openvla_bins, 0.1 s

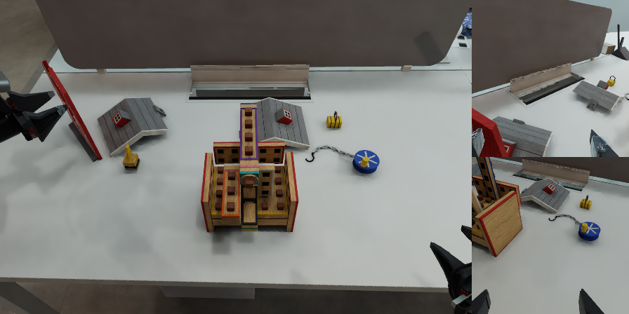R 322 126 514, -41 -44 80, 90 -35 27, 60. L -383 -115 729, 75 -51 43, 66 47 -59, 74. Camera 701, -3 -64 -77

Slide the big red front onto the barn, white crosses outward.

128 128 128 128 128 128 173 123 133 137 131 127 129 215
